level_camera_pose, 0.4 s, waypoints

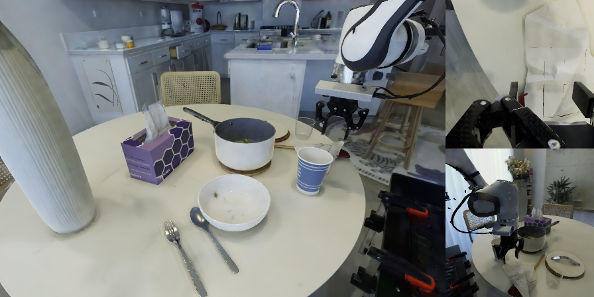R 351 325 640, 0 100 0, -78 0 62, 60. Camera 435, -1 50 87, 100 2 0
R588581410500600500422500562060

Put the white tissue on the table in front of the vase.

R587604410500600500421500561060
